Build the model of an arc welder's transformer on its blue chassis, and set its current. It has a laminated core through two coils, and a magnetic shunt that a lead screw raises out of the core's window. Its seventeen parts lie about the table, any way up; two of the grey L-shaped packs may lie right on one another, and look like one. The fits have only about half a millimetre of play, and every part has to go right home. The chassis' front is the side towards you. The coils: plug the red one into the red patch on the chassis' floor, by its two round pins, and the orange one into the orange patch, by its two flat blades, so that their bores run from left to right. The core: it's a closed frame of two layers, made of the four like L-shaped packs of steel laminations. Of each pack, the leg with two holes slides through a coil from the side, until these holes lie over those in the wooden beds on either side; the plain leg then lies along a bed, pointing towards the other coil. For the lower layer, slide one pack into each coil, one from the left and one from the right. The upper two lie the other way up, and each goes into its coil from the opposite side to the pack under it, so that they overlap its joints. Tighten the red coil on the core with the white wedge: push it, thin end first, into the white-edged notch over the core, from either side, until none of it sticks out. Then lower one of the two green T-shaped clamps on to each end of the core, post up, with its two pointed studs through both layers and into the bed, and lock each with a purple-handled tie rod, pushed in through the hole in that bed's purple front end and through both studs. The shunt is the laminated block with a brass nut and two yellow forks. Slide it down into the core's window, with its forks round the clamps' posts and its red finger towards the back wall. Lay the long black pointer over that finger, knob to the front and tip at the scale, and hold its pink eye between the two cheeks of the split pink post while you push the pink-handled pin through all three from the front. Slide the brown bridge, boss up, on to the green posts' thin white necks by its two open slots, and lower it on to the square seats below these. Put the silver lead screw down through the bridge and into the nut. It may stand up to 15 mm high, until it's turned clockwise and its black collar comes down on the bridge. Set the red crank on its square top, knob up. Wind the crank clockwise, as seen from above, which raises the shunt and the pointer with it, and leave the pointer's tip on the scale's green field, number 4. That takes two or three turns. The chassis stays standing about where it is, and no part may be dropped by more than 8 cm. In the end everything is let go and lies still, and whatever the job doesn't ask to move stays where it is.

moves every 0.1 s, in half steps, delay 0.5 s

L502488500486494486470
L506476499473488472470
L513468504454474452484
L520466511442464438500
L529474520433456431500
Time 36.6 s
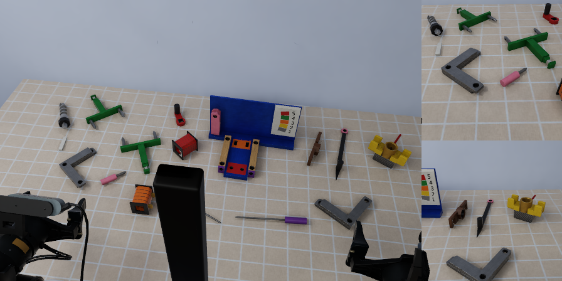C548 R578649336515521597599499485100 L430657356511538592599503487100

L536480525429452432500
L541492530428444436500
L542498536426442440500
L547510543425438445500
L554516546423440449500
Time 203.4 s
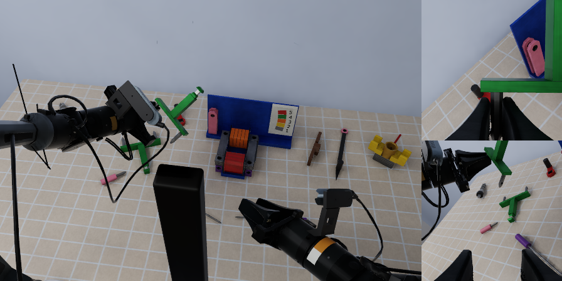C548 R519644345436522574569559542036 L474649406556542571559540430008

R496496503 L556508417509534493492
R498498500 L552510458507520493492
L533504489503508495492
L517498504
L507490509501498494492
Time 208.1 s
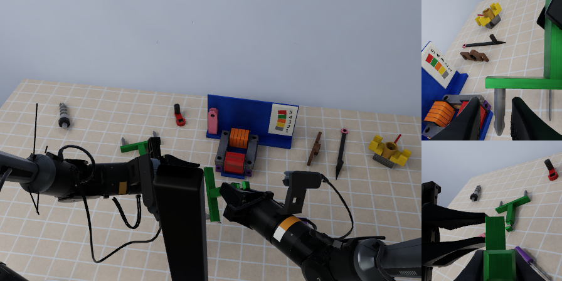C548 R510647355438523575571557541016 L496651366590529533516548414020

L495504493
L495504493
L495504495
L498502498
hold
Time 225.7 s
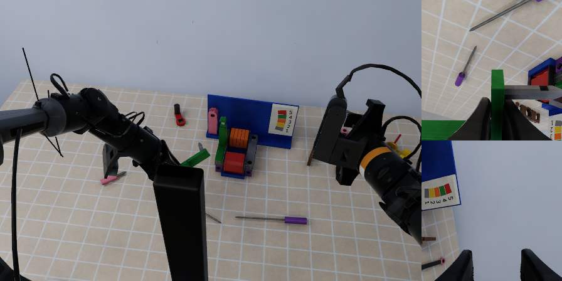C548 R555623373483532593513407534035 L489659371566575502474520595007

R421594449503442451500 L511486508
R447592470496462462500 L509484507
R469564495497484478500 L509484507
R479536511499496492500 L509484507
R494514515 L509486505
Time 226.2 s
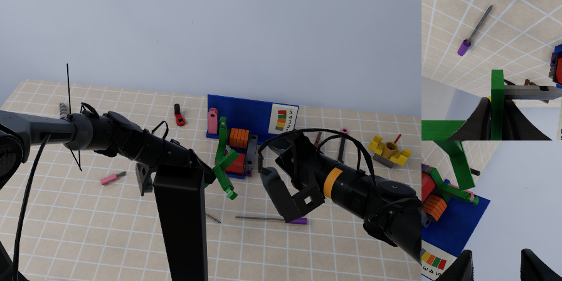C548 R528633362447539575452413511035 L504663372576565506471525592007

R502506514500506500500 L506492501
R505500509500506500500 L504496497
R505500507
R505500507498506500500
R505500505498506500500
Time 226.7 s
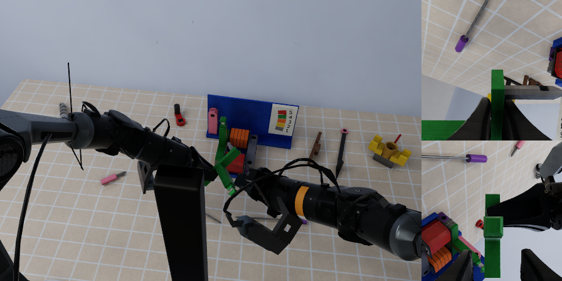C548 R517647357439552560434425497035 L505662373577564507471524593007

R505500505
R503498506
R503498504
R500496502
R500496502
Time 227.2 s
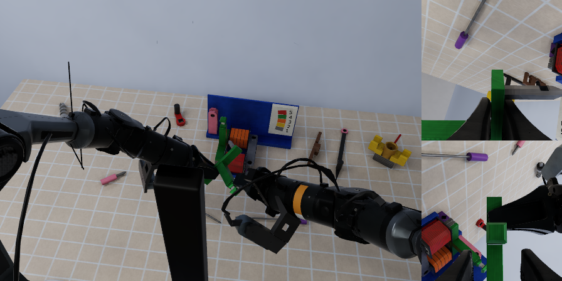C548 R517648358439551560434425497035 L505661374577563508471524593007

hold
hold
hold
hold
R493504505
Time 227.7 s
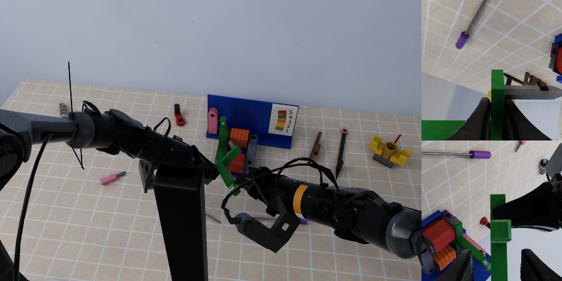C548 R517648358441552561434425499035 L505661374577563507471524593007

R487510510
R482514515
R481514519
R477514522502500502500
R477514522
R477514520
R476510518504498501500
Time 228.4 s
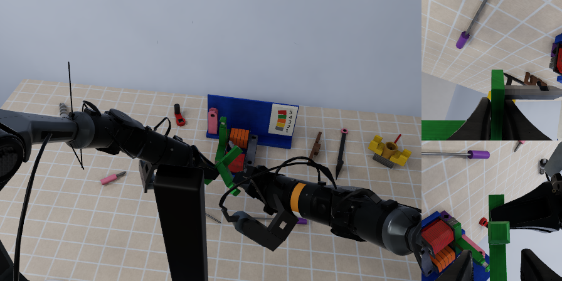C548 R516649359440552561434425499035 L505661373577563507471524593007

R474508518505496503500
R474508518505496503500
R480502513503498504500
R487498506
R492494501
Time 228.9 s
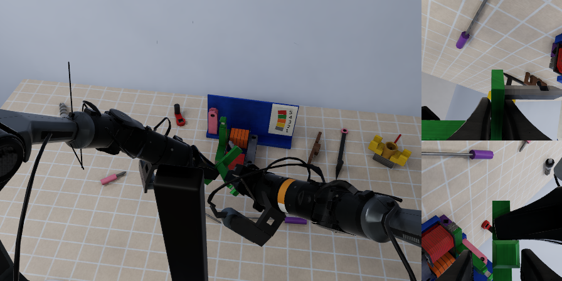C548 R513653363442553562433426500035 L505661373577563507471524593007

R494496499
R494496499
R494496499
R496496501
R496496501
